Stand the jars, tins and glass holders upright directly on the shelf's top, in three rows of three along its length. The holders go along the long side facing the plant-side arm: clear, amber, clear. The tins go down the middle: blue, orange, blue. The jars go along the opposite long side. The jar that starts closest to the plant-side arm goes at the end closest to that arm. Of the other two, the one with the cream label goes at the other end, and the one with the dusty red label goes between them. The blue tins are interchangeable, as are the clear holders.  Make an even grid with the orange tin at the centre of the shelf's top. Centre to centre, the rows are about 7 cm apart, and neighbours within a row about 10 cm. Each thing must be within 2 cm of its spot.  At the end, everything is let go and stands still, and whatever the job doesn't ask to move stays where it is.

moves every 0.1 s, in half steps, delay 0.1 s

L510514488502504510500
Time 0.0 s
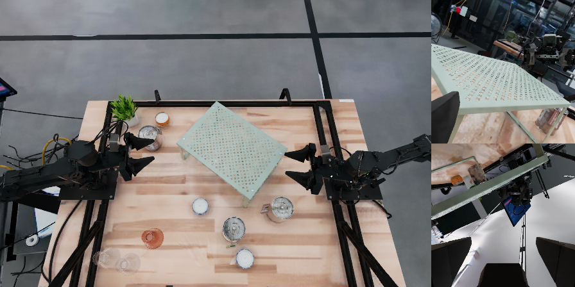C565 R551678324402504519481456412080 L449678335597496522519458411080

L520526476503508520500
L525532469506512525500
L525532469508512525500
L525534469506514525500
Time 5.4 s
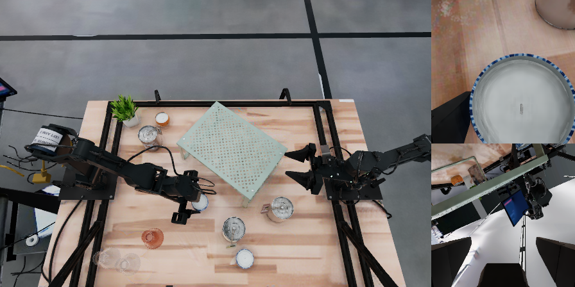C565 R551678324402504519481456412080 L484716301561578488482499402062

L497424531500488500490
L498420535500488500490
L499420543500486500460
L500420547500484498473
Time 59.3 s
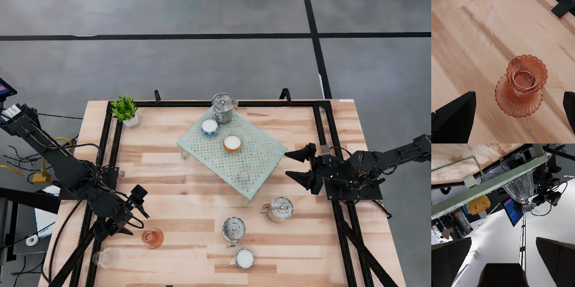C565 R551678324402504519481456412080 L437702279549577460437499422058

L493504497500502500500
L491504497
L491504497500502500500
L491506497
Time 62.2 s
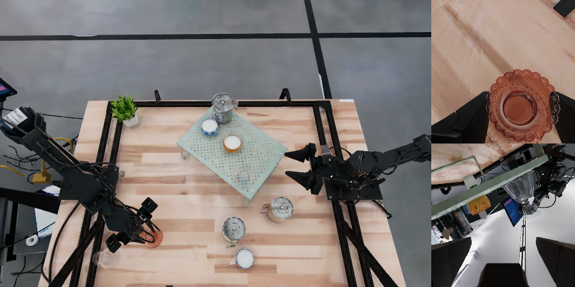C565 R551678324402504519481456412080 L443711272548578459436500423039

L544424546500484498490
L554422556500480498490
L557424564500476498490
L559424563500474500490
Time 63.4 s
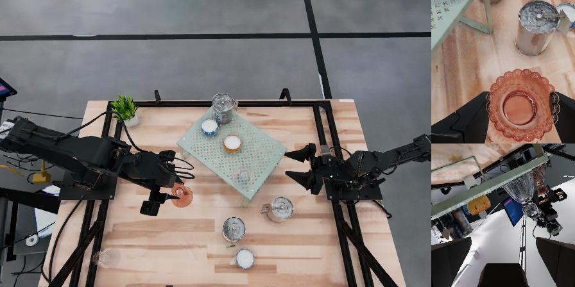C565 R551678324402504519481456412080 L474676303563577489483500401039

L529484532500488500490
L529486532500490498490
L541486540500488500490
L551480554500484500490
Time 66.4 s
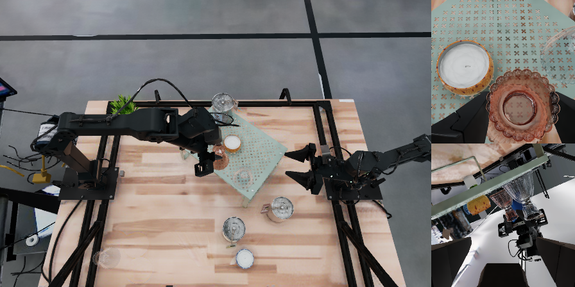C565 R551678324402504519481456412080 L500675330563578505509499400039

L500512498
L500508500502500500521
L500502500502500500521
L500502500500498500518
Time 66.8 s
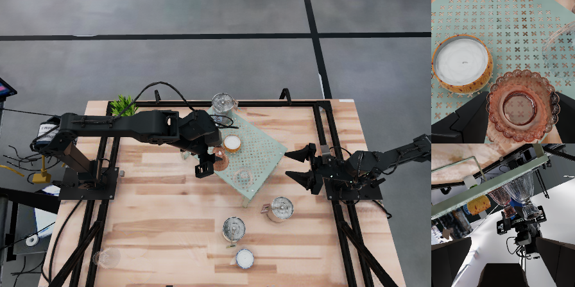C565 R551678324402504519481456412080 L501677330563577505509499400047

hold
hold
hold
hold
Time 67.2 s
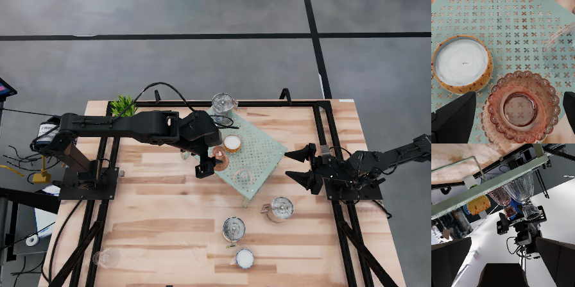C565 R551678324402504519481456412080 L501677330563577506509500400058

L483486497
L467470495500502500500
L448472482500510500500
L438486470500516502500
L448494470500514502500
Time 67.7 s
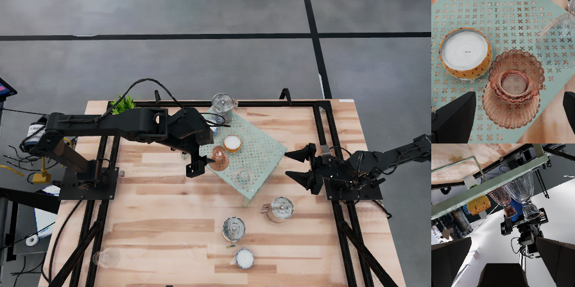C565 R551678324402504519481456412080 L493673328564577504506500400058

L448502468500516500500
L443508463502520500500
L438512455502524502500
L465506473500514500500
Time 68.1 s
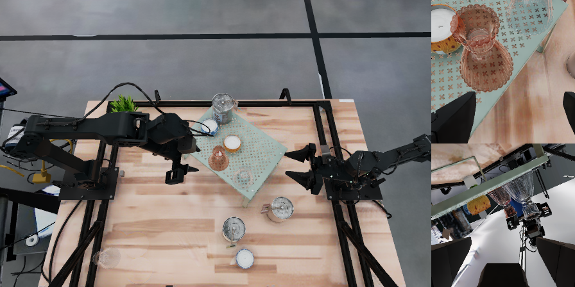C565 R551678324402504519481456412080 L482673321563577496494500400058

L465508471500516500500
L454514465500520500500
L442516455500526500500
L463512472500516500500
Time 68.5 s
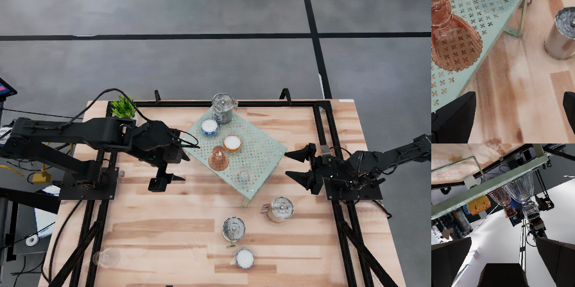C565 R551678324402504519481456412080 L474675314562577488481500402058

L463510472500518500500
L451514461500524502500
L449518458500526502500
L449520458500528500500
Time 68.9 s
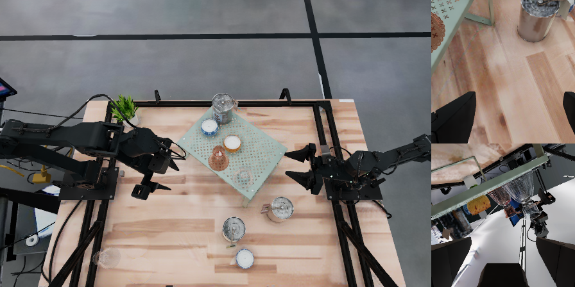C565 R551678324402504519481456412080 L465677308559578479466500406058

L446520456500532500500
L458516464500526500500
L458516464502528500500
L453518459502534500500
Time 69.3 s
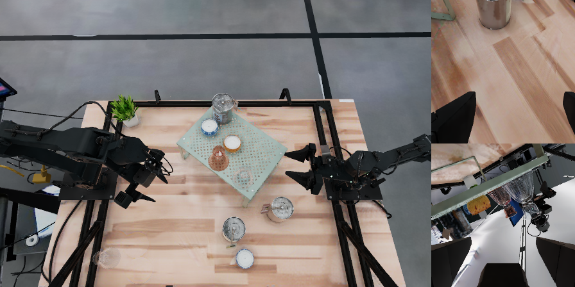C565 R551678324402504519481456412080 L455680300554577467449499414058

L448522454500542500500
L452520457500540500500
L457520460500540502500
L459520462502540502500
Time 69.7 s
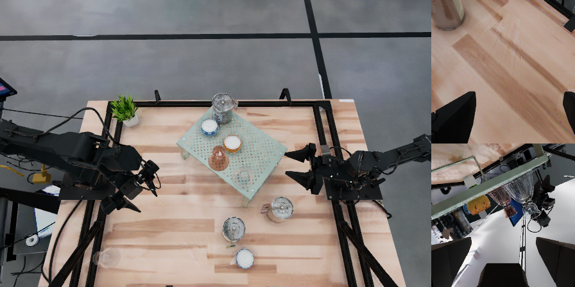C565 R551678324402504519481456412080 L446684292544577454428499430058

L464520467502540500500
L469518469502540500500
L471518470500540500500
L471516470500540500500
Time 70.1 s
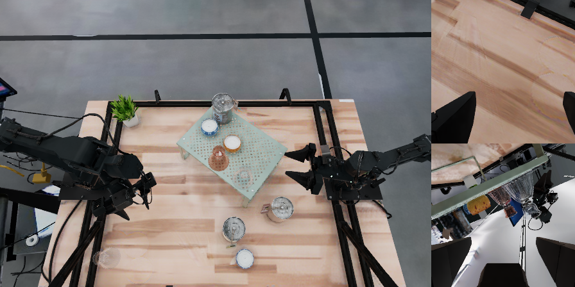C565 R551678324402504519481456412080 L439687285529578444412499453058

L471518474500540500500
L473516474500540500500
L476516476500540500500
L476516476502542500500
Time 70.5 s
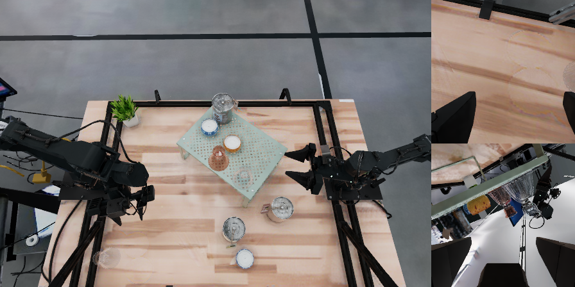C565 R551678324402504519481456412080 L433691280512578438402499479058

L478514475502540500500
L476514476500540500500
L476516478500540500500
L476516478500540500500
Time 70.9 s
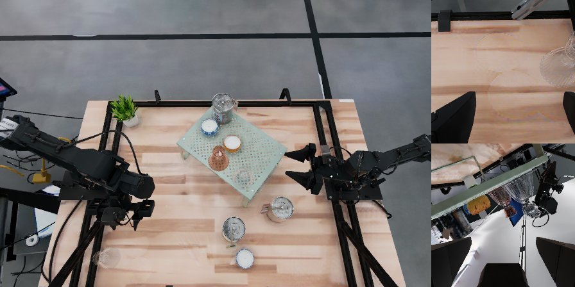C565 R551678324402504519481456412080 L429694275494578437400498507058

L476514478500540498500
L476514478500542498500
L476514478500540500500
L476514478500540500500
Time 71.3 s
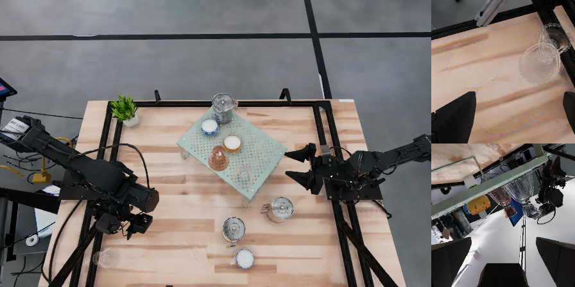C565 R551678324402504519481456412080 L424697271477578441406499535058

L476514478500540500500
L474516478500540500500
L474514478500536500500
L481510481500530498500
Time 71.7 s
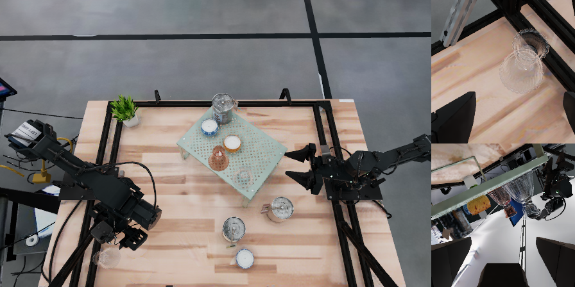C565 R551678324402504519481456412080 L419700267461577449419498559058

L484508486500526500500
L491506493500516500500
L493504493500512500500
L493504493502512500500
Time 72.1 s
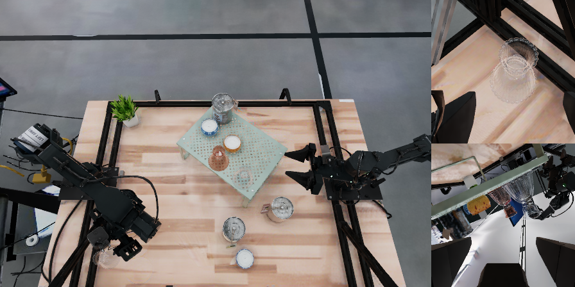C565 R551678324402504519481456412080 L416702264454577456429498571058

L492504491500512500500
L493504493500510500500
L493504495500510500500
L493502495500510500500
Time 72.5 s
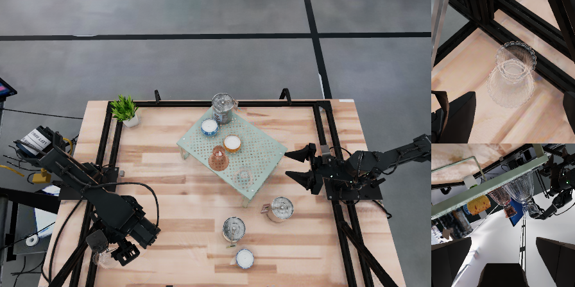C565 R551678324402504519481456412080 L414703263451577460435498576058

L495502495500508498500
L497502496
hold
hold
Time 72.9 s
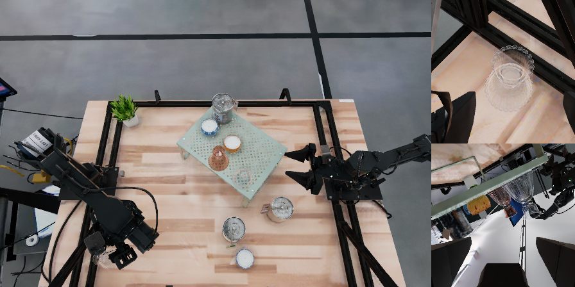C565 R551678324402504519481456412080 L413703262449577462438498579058

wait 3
L493512493
L487524484
L480536477
L476542476
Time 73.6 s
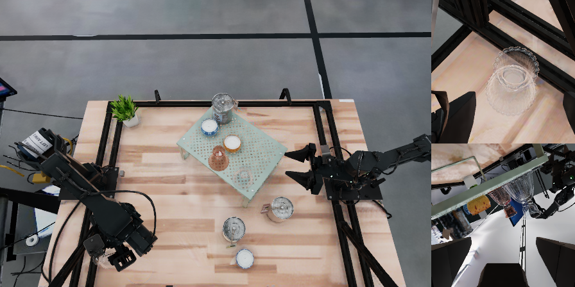C565 R551678324402504519481456412080 L412706260450578462439499579058

L476540478
L478536477
L483528483498500502500
L484522488
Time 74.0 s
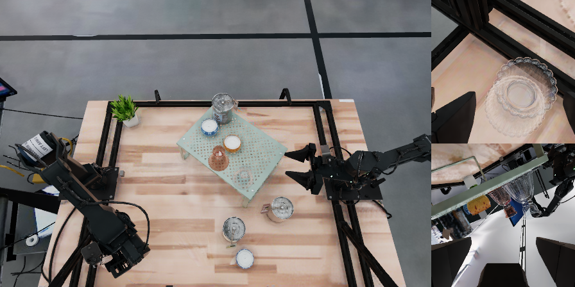C565 R551678324402504519481456412080 L408714256450578462439499579058

L493510495500500500460
L494502499500500500460
L500500500500500500460
L500500500500500500463
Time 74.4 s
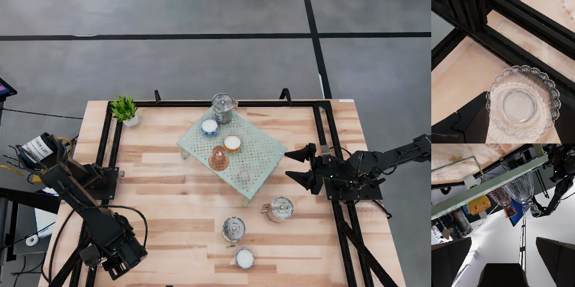C565 R551678324402504519481456412080 L406716255449578462439499579038

L500500500500500500463
L500500500500500500463
L500480502500498500490
L503460504500496500490
L517440519498482500490
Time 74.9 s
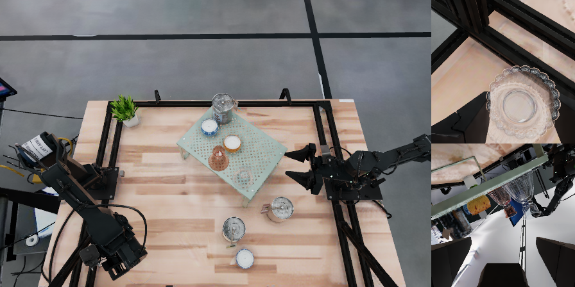C565 R551678324402504519481456412080 L406714255450578462438499579038

L528432534500470502490
L535436543500462502490
L536442545498462500490
L536450547500460500490
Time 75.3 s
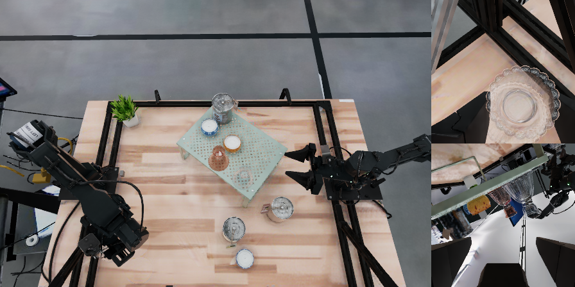C565 R551678324402504519481456412080 L412701262458578453424498565038

L538452546500460500490
L538454546498460500490
L538458548498460500490
L538462546500458500490
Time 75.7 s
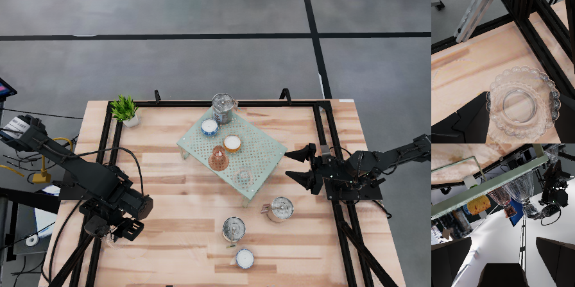C565 R551678324402504519481456412080 L421691272476578442407499538038

L538464545500458500490
L538468546500460500490
L538470548498460500490
L538474548498460500490
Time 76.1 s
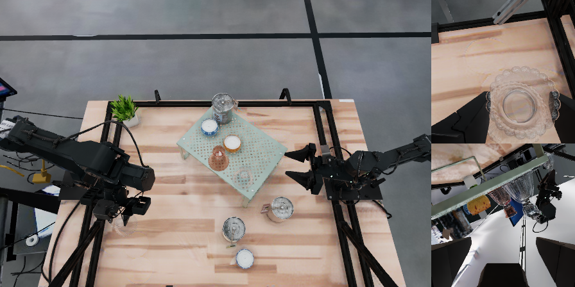C565 R551678324402504519481456412080 L428685280491578438401499514038

L540476546498460500490
L540480546500460500490
L538482548500460500490
L538482548498458500490
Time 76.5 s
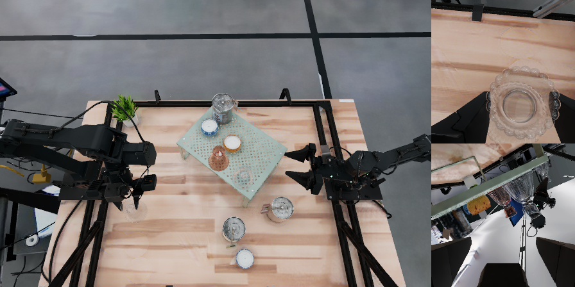C565 R551678324402504519481456412080 L435681290508578438401499486038

L538484548498460500490
L540486546500460500490
L540488546500460500490
L540488548500458500490
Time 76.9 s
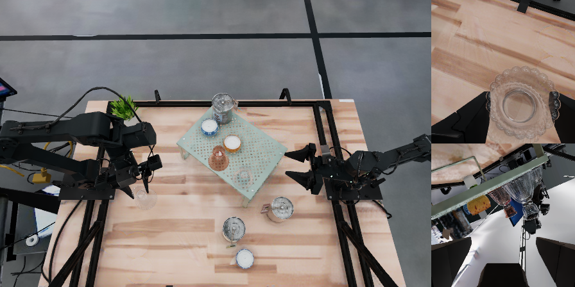C565 R551678324402504519481456412080 L443678299525578442409499459038

L538488548500460498490
L538488548500460498490
L538490548498460498490
L538490548498460498490
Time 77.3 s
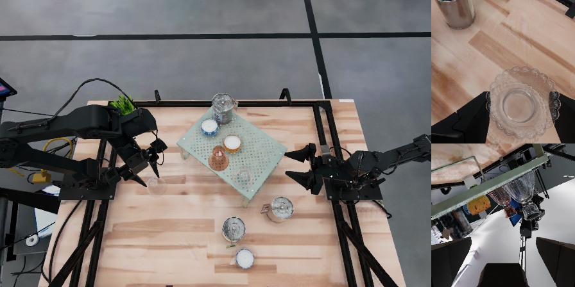C565 R551678324402504519481456412080 L451676309541578452424499435038

L538490546498460500490
L540490546498460500490
L538490548500458498490
L538490548500458498490
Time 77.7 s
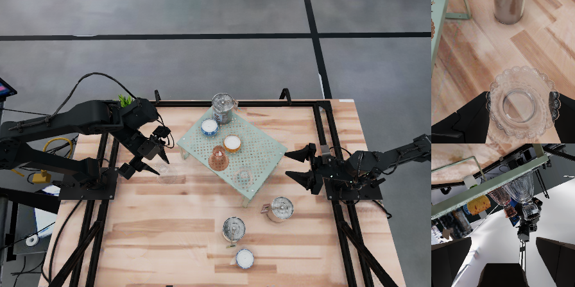C565 R551678324402504519481456412080 L460675320554578467449499414038

L538488548498460498490
L538488548498460500490
L536488549498458500490
L536486547500460498490
